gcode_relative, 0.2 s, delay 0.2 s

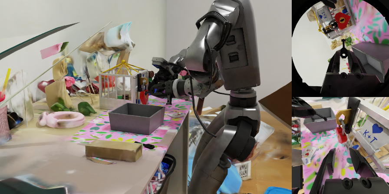R 252 -40 66, 36 79 -50, 91 -42 -1, 34. L 213 104 100, 91 -34 -22, -5 44 -90, 17. Camera -66 1226 368, 26 -94 -24, -96 -26 0

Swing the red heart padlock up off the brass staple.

T1 G91 G1 X2.9 Y11.3 Z0.3 A0.0 B0.0 C0.0 S34.0
T2 G91 G1 X0.0 Y0.0 Z0.0 A0.0 B0.0 C0.0 S0.0
